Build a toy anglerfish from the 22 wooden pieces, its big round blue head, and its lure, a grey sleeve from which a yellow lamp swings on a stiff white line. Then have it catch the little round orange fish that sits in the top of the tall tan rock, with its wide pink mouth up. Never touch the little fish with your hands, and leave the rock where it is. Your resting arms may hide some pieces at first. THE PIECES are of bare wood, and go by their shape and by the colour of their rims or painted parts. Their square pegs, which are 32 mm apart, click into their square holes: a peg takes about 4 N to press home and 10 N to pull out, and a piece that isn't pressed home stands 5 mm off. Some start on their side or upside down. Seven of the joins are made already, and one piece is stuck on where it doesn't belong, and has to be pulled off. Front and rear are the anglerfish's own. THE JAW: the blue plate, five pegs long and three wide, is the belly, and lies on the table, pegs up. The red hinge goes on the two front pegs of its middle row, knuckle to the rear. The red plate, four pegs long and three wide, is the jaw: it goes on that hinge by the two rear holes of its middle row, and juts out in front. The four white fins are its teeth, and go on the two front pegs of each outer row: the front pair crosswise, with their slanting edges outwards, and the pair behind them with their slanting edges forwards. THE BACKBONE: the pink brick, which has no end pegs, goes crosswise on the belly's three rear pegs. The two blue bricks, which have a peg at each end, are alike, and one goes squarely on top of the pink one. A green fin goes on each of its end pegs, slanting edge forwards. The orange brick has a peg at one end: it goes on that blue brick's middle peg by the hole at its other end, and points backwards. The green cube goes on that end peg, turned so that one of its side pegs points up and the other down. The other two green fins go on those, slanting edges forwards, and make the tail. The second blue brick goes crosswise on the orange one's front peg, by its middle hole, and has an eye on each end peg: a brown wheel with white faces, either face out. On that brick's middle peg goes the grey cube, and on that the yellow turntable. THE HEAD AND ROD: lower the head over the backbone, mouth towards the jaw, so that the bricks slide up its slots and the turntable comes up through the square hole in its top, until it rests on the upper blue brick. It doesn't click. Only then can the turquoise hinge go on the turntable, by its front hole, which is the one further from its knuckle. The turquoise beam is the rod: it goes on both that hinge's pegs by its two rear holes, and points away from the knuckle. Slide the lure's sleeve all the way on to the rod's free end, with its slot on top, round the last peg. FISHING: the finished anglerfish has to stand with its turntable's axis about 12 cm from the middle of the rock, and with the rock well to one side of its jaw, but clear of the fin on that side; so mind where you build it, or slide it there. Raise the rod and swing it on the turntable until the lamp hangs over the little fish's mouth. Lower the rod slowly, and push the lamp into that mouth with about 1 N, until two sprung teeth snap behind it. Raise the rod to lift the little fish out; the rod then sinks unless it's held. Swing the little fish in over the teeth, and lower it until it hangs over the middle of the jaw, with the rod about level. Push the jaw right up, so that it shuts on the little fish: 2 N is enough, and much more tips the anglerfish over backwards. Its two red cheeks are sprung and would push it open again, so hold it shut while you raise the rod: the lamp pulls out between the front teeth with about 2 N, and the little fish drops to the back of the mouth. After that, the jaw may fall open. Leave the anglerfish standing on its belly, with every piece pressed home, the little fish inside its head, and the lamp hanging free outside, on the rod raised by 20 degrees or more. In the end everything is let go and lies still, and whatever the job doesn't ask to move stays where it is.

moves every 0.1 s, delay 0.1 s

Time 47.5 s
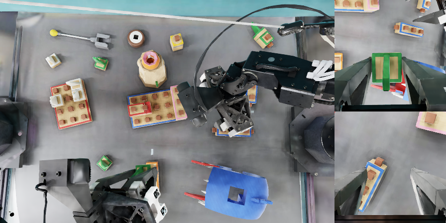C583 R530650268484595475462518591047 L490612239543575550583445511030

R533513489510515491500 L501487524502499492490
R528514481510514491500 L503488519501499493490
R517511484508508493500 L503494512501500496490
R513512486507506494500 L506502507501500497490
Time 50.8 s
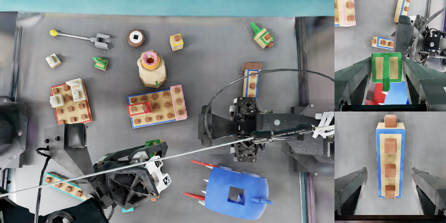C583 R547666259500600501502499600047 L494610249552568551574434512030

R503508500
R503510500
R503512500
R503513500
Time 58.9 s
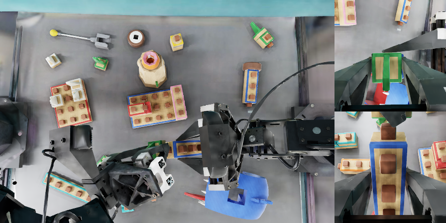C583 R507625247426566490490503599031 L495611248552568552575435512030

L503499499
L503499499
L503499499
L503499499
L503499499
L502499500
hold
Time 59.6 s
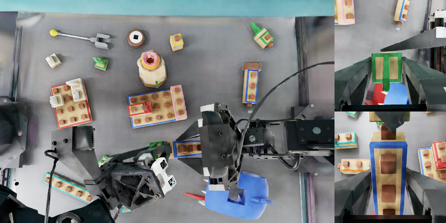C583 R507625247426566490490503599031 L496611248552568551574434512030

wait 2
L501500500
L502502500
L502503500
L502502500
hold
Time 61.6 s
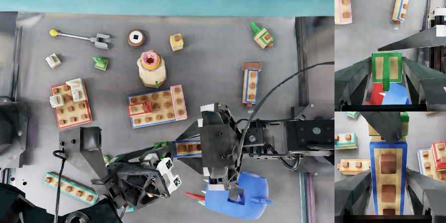C583 R507625248425566491490503599031 L498613248553568552574434512030

R488476502499502510490 L507516499
R487473503499502511490 L508518500499501502490
R487471503499502512490 L509520500
R487472503500502511490 L508519500
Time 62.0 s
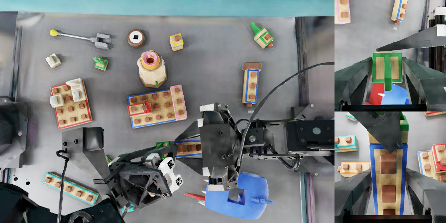C583 R506625247424565491491504600031 L499613248553567552573433512031

R488472504500502511490 L507519501
R488472504500502511490 L507519501
R488472504500503511490 L508518501
R491478503500502508490 L506515501
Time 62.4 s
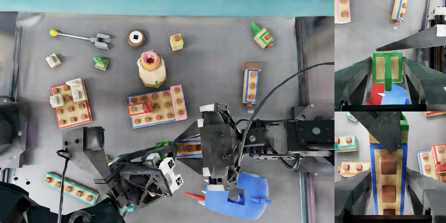C583 R506625247424564491491503600031 L499614248553567552574433512030

R493483502500501506490 L505512500500500501490
R495487502500501504490 L504510500
R497490501499501503490 L503509499
R497492501499500502490 L502507500
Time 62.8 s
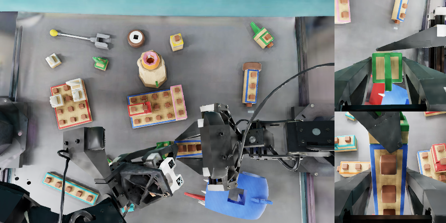C583 R506625247424565491491503600031 L499614248553567552574433511030

R498494501499500501490 L501505500
R499496501 L501504500
R500498501500501500490 L500503500
R501501501500500499490 L499501500
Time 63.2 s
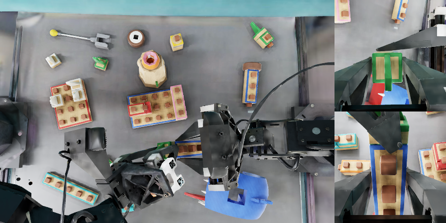C583 R507625247425565490490504599031 L500614248553567552574433512030

hold
hold
hold
hold
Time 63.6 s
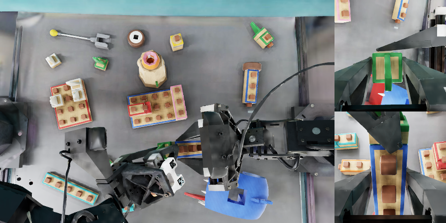C583 R507626247425566490490504599031 L500614248553568552574433512030

hold
hold
L499501501500500500518
L499501500500500500518
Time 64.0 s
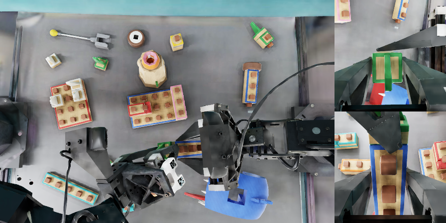C583 R507626247425566490490504599031 L500614248553568551574434512030

L499500500500500499516
hold
hold
hold
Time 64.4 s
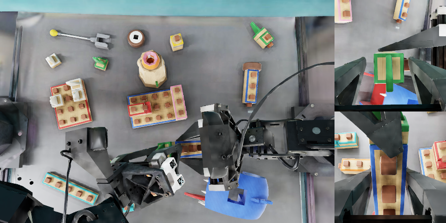C583 R507626247425566490490504599031 L500615248552568552574434512047

hold
L495493495
L490487491
L484478485
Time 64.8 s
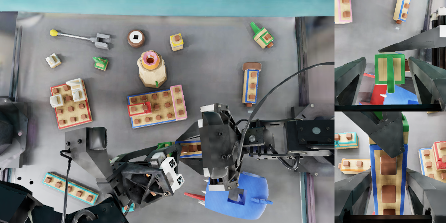C583 R507626247425566490490504599031 L499615248552568552574434512047

L480473479
L474476476500504502500
L469483475502507505500
R500499500504496497490 L466499481503510508500
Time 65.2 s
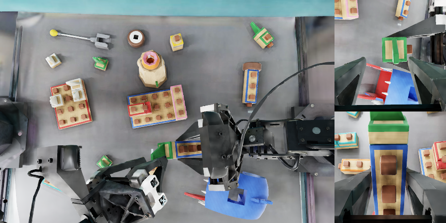C583 R507625247425566490490504599031 L493609243552568552575435511047

R500499501507491495490 L464513485503511510500
R501501501507490494490 L472517491502508508500
R501502502507490494490 L470512492502508508500
R501502501508489493490 L465509490503510509500
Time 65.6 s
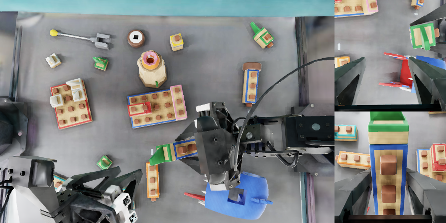C583 R507624248429570488480496598031 L481611237550571549582443499047

R501502501507490494490 L468506489503509507500
R501502502508490493490 L466508489503509508500
R501503502509489493490 L464511490504510509500
R502503502508490494490 L469510491503509508500
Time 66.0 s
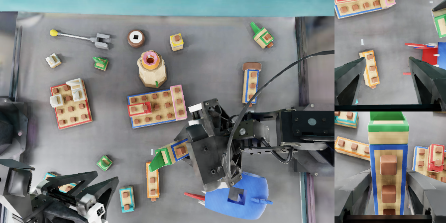C583 R507624248435574487469490595031 L471612234550574546585449489047

R502503502508489494490 L473519491503509509500
R501502503509488493490 L474528492504510510500
R501502502507490493490 L479527493503508509500
R502502501507490493490 L485532493503509509500
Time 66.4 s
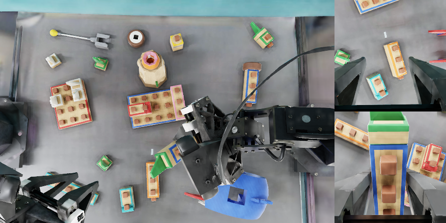C583 R507624249442581486453481586031 L459619232546577543589460477047

R502503502509489493490 L489538495504510509500
R502502502508490494490 L491535496503509508500
R502503502508490493490 L492537495503509509500
R502502502508488493490 L492542495504510510500
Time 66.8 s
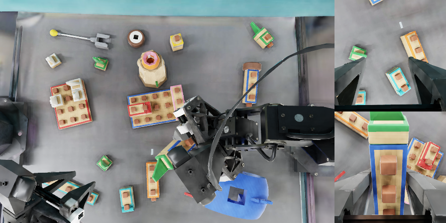C583 R507624250449585488442476578031 L456629231544580541589468467047

R503502501507490494490 L494538496504509510500
R503502501508490494490 L494540496504509510500
R502502501509488493490 L493543498505509510500
R502502499508489493490 L493539498504508509500
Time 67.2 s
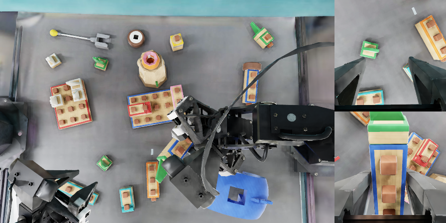C583 R507624252456589491431473567031 L454640230541583539587478455047

R503502497508488493490 L494539499504508509500
R503502497508488493490 L494540500504508510500
R503502497507489494490 L495537501504507509500
R502501497507489494490 L496533503504506508500
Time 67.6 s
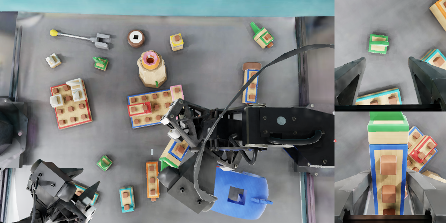C583 R507624253463593495422472556031 L452651229538585537583486446047

R503502497507490494490 L498529504503505507500
R503502497507490494490 L499525504503504506500
R503502496506492495490 L499522505503503506500
R502501496503494497490 L498516504502502504500
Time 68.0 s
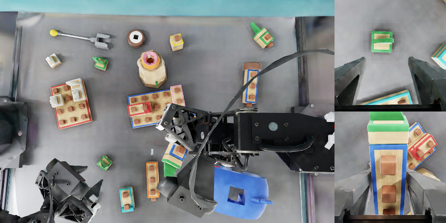C583 R507624254469595499414472543031 L452660229535586537579494440047

R503501496503494497490 L499513505502501503500
R503501496504494496490 L500512505502500503500
R503502496505493495490 L500514505502500503500
R502501496504493496490 L500513506501500503500
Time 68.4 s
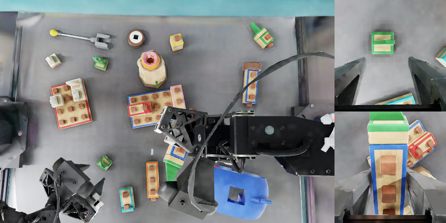C583 R507624254471596501412473538031 L452663230534587537578496438047

R503501496504493496490 L500513506501500503500
R503501497504494496490 L499512506
R502501496502496497490 L498509505
R502501495501497498490 L498507504
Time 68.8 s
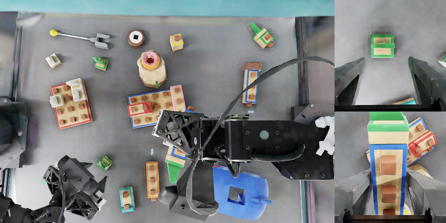C583 R507624255474597505408474530031 L453666230533587536578496437047

R503501495 L498506503
R503501495 L497506503
R503502495 L498506503
R503502496 L498506503
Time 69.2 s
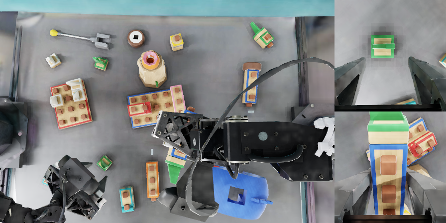C583 R507624254475597505408475529031 L453666231533587537578497437047

R502501497 L498504503
L498502502
L499501501
hold
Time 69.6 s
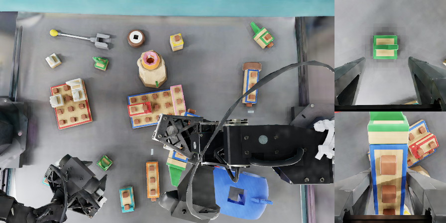C583 R507624253476597505407475528031 L453667231532587537578498438047

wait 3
L499501501501502500505
L498503502501503500505
L499505502
L501506502
L502506502
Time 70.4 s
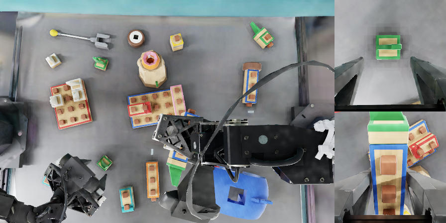C583 R508625253476597505407475528031 L452668232532587537577499436051

L503506503
L503506503
L503506503
L503508503
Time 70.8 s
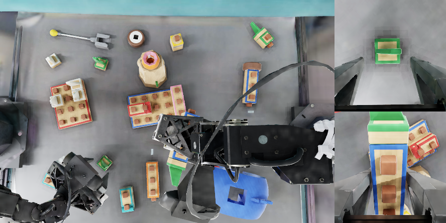C583 R508625253476597505407475528031 L453670233532587537576499436051

L504509504
L504510504
L504510504
L502507502
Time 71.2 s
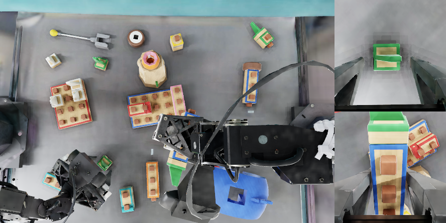C583 R508625253476597505407476528031 L454673234532587538577499436051

L502506503
L502506503
L502506503
L502506503
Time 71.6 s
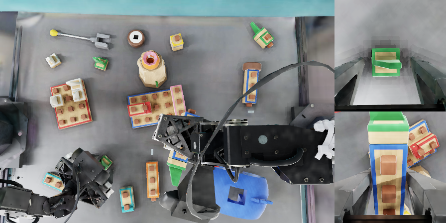C583 R508625253476597505407476528031 L455675235532587537576499435051

L502507503
L502507503
L501504502
hold
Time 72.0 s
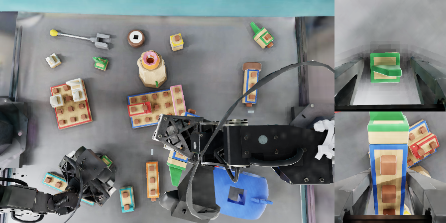C583 R508625253476597505407476528031 L456677236532587537576499436051

hold
hold
L500500501500500500460
L500500501500500500460
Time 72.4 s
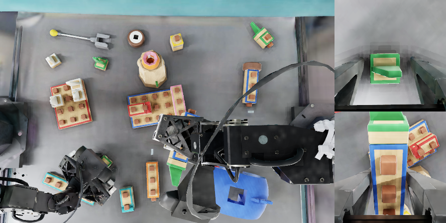C583 R508625253476597505407475528031 L456677236533587537576499436045

L500500500500500500462
L500500500500500500471
L500500500500500500471
L500500500500500500471
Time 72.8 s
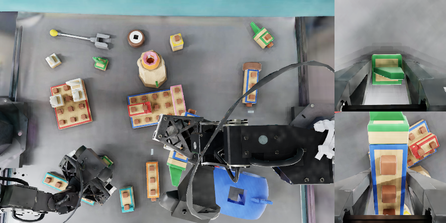C583 R508625253476597505407475528031 L456678236533587537576499436030

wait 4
R500501501504495497490 L500489500
R500502503508489495490 L499479500
R499501503511486493490 L501465501495494498490
R498502504511486493490 L504457501489489495490
R497502503508490494490 L507464501490490495490
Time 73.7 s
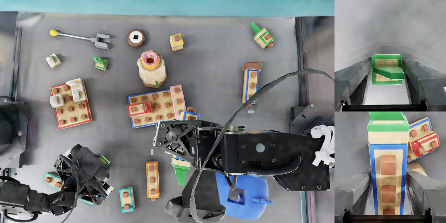C583 R509625254479597509404478516031 L455673237531587538578500437030

R498502504509490494490 L509463501489490495490
R498502504510489494490 L509460502488489495490
R497502504508491495490 L509465501490491495490
R497501504508490495490 L509463502489490494490
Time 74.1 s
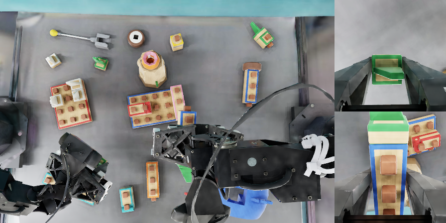C583 R509625255485597518401485498031 L456660238530591530586488450030

R498502505510488494490 L510459502487489494490
R498502504508491495490 L510464502489491495490
R497502503508490494490 L510462503489490495490
R497501505510489493490 L510458502488489494490
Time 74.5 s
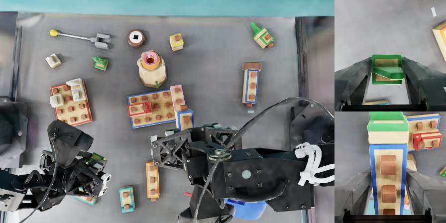C583 R509625255487596525402491484031 L458650240531593523591479464030

R498501505508491495490 L509463502490491494490
R498502504509490494490 L510463503489491494490
R498501505510488494490 L511458504488490494490
R498502504509490494490 L510463504490492495490
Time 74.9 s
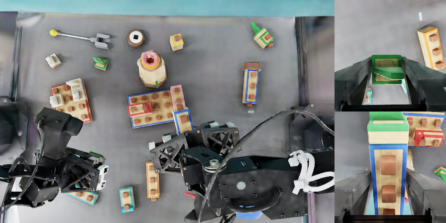C583 R509625256489594533404499471031 L459640241532593515594471479030

R498502504509490494490 L514464507489491495490
R498502505510488493490 L517462511488489494490
R498502504508491495490 L516467510490491494490
R499503504509490494490 L520472515490491494490
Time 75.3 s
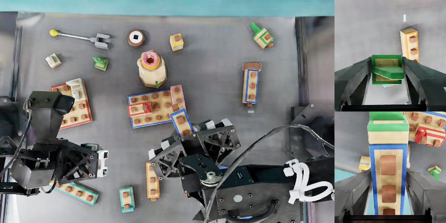C583 R508625257489591541409508459031 L462630245534594508594466496030

R499504505511488493490 L524474519488490493490
R500505505509491493490 L522479518491491494490
R501506505510490493490 L525485520490491494490
R501505506511488492490 L529489521488490494490
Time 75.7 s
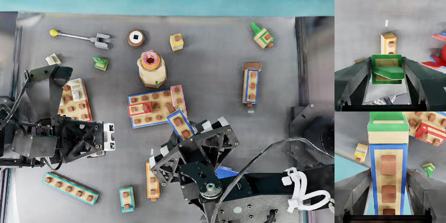C583 R508624258488587548416517449031 L468625251538592502592462512030

R500505505509491493490 L525489520490492495490
R499504505509490493490 L526488523490491494490
R500505506511488492490 L530487524489490493490
R500505505510490494490 L526488520491491494490
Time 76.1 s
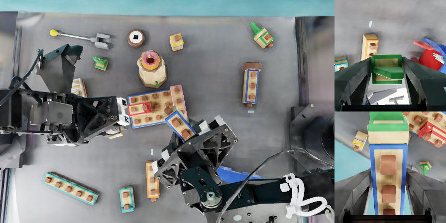C583 R508625258487584554423526442031 L474624258541591496589461525030

R500505503506495496490 L526485523491490494490
R500503503503498497490 L528480522489490493490
R500503504503499498490 L524481519491491493490
R500503504502500498490 L522479516492492494490
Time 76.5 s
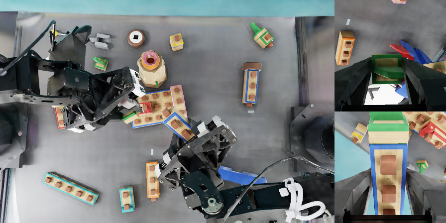C583 R508625259486580558429532437031 L482622267546588490582462544030

R500503503502500498490 L521477511492493494490
R500503503 L520477509492493494490
R500502502 L518479509493493495490
L513483506496496496490
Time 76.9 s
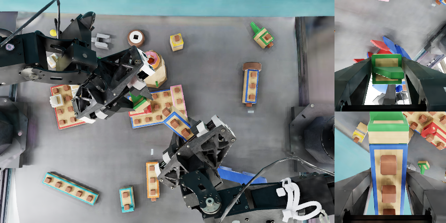C583 R508626259487580559430534438031 L487618271550586487576463553030

L512488500498498496490
L512490497498498496490
L513492495498499496490
L513492495498499496490
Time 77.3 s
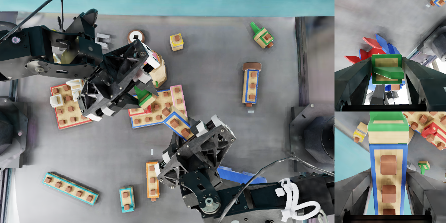C583 R508626259487580559430535438031 L490617272552584486573465559030

L513491493498499496490
L514491492498499496490
L512491492499500496490
L509490494500500496490
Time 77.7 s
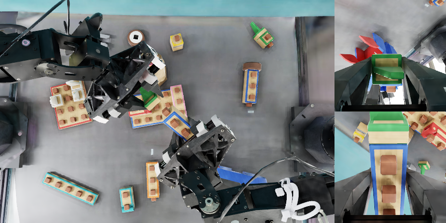C583 R508626259487580559430535438031 L492618271552584486571466561030

L507489496500501496490
L506488497500501496490
L506489497500501496490
L506489497500501496490
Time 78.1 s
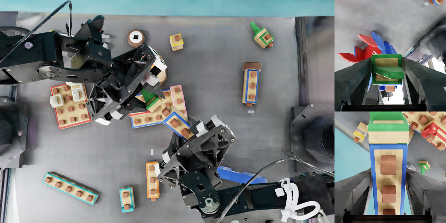C583 R508626259487580559430535438031 L493618271553583485571466562030

L504491497
L503493498
L501496499
L500497499
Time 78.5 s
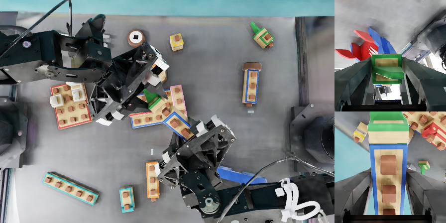C583 R508626259487580559430535438031 L495616270555582485570464561030

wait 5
L500500499
L501501498
L501503497
L502504496
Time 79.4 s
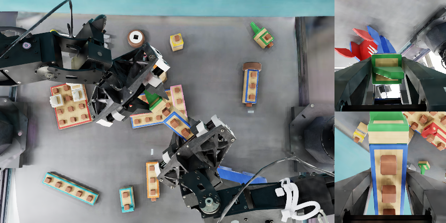C583 R508626259487580559430535438031 L495616270556582485570463561030

L502505497
L503506498
L502507499
L501506500
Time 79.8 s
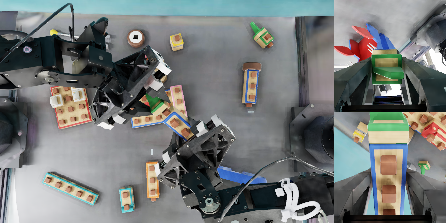C583 R508626259487580559430535438031 L496616268557581485570462560030

L501506500
L501506501
L501506501
L501506501
L501505501
L500503501
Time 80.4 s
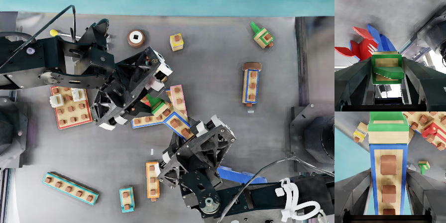C583 R508626259487580559430535438031 L496617268556581485570463561030

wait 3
L500501500
L500502500
hold
L499502500
L499502500
